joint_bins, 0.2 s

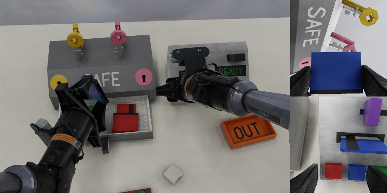R joints 25 119 -73 -41 23 63, 440 -79 66, 58 4 -81, 6 -100 -1, 59. L joints -35 99 -25 -19 -56 -106, 370 134 156, 94 -27 -21, 29 33 90, 62. Camera -16 37 729, 55 -2 -84, -4 -100 0

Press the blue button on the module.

130 131 127 128 127 128 153 128 128 128 128 128 128 56
